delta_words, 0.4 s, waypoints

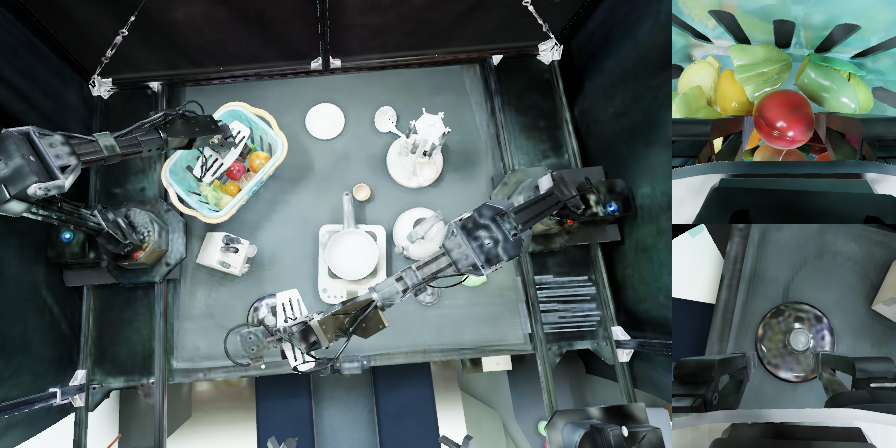R -121 883 -22, -47 88 -2, -23 -10 97, 51. L -249 918 347, -7 100 5, 57 0 82, 50. Camera 964, -1 97 23, 100 1 0

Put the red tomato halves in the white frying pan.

R right 0 tipaway 0 open 1 L right 21 up 119 near 11 tipnear 1 cw 7 tipright 1 close 42
